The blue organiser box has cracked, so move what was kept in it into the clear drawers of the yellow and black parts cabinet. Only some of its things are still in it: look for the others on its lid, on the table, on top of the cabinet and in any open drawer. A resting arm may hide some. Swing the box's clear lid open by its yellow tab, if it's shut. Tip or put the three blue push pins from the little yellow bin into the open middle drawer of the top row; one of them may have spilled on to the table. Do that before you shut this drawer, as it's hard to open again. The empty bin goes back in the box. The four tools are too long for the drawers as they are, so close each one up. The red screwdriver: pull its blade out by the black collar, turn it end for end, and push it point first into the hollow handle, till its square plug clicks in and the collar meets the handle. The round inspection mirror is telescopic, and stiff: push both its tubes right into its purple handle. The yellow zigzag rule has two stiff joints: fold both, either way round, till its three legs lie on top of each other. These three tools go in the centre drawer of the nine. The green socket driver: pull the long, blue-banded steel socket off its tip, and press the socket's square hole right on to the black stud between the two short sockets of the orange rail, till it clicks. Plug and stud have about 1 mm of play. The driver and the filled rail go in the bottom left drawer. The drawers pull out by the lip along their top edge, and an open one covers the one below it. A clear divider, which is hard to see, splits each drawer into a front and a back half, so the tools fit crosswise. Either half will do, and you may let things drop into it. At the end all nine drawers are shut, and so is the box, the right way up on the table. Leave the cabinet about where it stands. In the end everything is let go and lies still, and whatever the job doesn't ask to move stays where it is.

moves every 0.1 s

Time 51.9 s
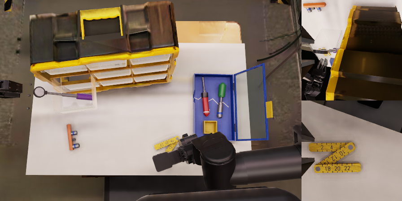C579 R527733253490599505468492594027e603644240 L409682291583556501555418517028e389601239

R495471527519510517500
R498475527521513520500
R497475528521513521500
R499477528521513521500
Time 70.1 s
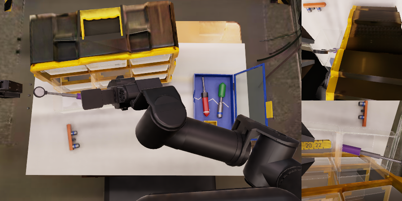C579 R470699293456588518488474596027e564652243 L409682291583556501555418517028e388601239

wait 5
L506504500502501501500
L513508500504503501500
L521513499506504501500
L526518499507505501500
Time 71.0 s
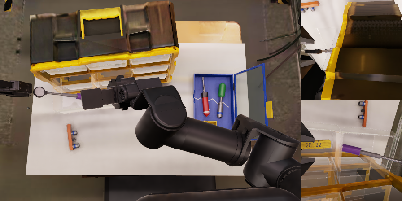C579 R470699293456588518488474596027e564652243 L416686292581558502558419509028e388601238

L523515498504503500500
L516511497
L510507498
L507505499
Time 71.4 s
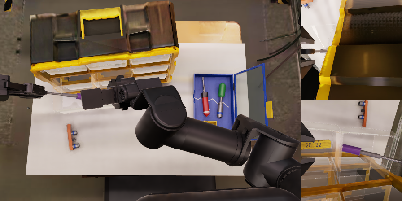C579 R470699293456588518488474596027e564652243 L421690292581558502558419506028e388603237

L503502500
hold
hold
hold
L501501500500500500472
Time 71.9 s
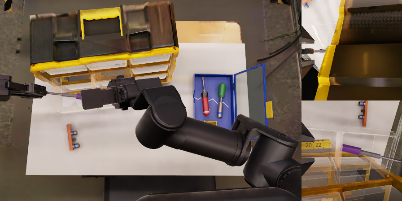C579 R470699293456588518488474596027e564652243 L422690292582558501558419506022e388603237

L500501500500500500472
L500500500500500500483
L500500500500500500493
L500500500500500500493
L500500500500500500493
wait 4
R500494499 L499496499
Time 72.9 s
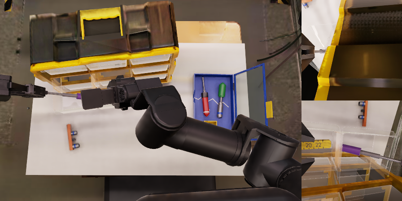C579 R470698293456588518488475596027e564652243 L422690292582558501558419506008e388603237

R501487497 L498492498
R503472493 L495480498
R506463489499500501500 L493472498
R521460483494500505500e527494512 L494461499
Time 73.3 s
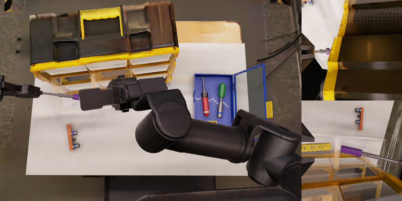C579 R472687289455588515488478597027e567651246 L421682290582558501558419507008e386599233

R537464479490500508500e542497504 L497455499
R547467479489501508500 L499450501
R545468476488501509500 L499450501
R539482471489500508500 L512464492502500499493
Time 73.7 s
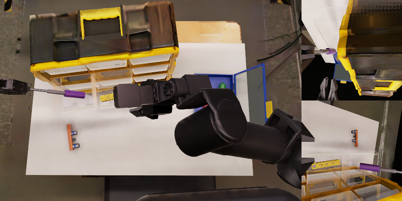C579 R490675279445584500490493599027e584650243 L421664289582558501558419506008e383593227

R533496468492500507500 L525478484503500499493
R523510466494499505500 L539494471503500498493
R516516469496499504500 L547504466504500498493
R509514477498500503500 L551510460502500499493
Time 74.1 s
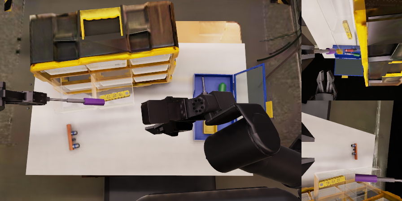C579 R498678268439579494488499599027e595652229 L438662280582556505556417502008e381589215

R506510485 L552509460501499499493
R502504493 L552508462500498501493
R501502497 L551507464498497503493
L544505470498497503493e500490491
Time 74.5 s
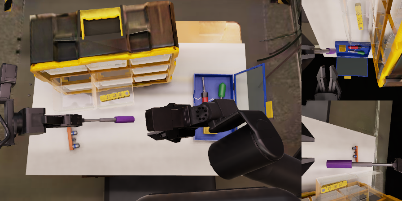C579 R499679265439579493489500599027e597653225 L458665267580559509559419503008e381586206

L536504475497498503493e500492496
L523504482497499503493
L515502489
L506501495
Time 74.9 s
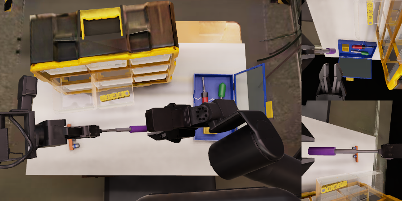C579 R499679265439579494489499599027e597653225 L467666262578562509561421506008e381585205

L502500497
hold
hold
R497503500499500500506
R493507499499500500506
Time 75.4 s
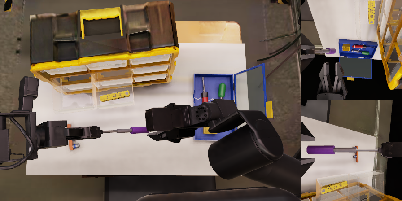C579 R499680265439579493489500599030e596653224 L467666261578561509561421506008e381585205

R486514499500500500505
R482519497
R485518497
R488514497
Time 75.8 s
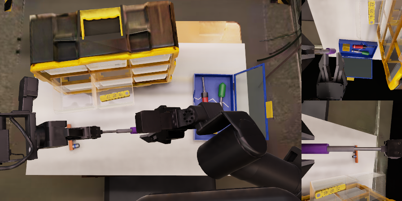C579 R493687265439579494489500599033e592655223 L467666261578562509561421506008e381585205

R492509498
R494506498
R497502499
R498500499
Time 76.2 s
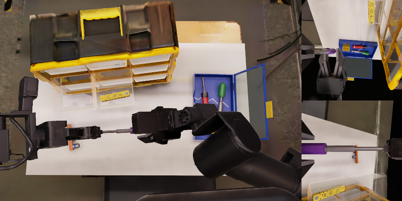C579 R492689264439579493489500599033e591655223 L467666261578562509561421507008e381585205

hold
hold
hold
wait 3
R500500500500501500466
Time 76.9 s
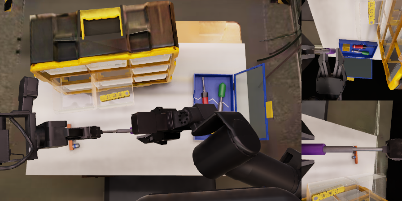C579 R492689264439579493489500599028e591655223 L467666261578562509561421507008e381585205

R500500500500501500466
R500500500500500500477
R500500500500500500483
R500500500500500500483
R500500500500500500483
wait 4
R497498500 L502502500
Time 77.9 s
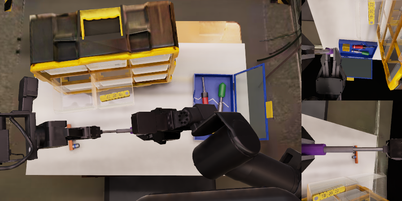C579 R491689264439579493489500599018e590655223 L467667261578562509561421507008e381585205

R495497500 L504503500
R491493500 L509507501
R488490500 L513510501
R486489499 L515511501
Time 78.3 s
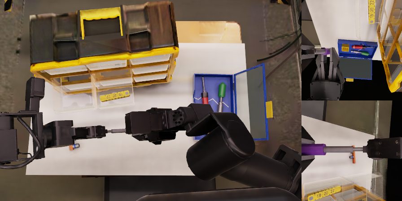C579 R488686264439579493490500599018e587656225 L470669262578562509561421507008e381587208

R486488499 L515510500
R487490499 L513509500
R489491499 L511508500
R492493499 L509506500
